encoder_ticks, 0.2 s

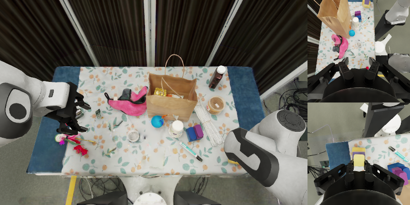R joints -43 -13 17 -166 -4 150 118, 288 -410 111, -9 -6 -99, 10 99 -7, 29. L joints 6 -32 0 -150 -22 114 60, 366 210 310, 0 -35 -94, -100 -1 0, 70. Camera 181 -35 883, 39 1 -92, 0 -100 -1
1563,1901,2240,157,2008,3760,3389,29,2111,1688,2047,346,1793,3349,2726,70

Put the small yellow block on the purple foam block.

1563,1901,2241,157,2008,3760,3390,56,2111,1688,2047,346,1793,3350,2726,70
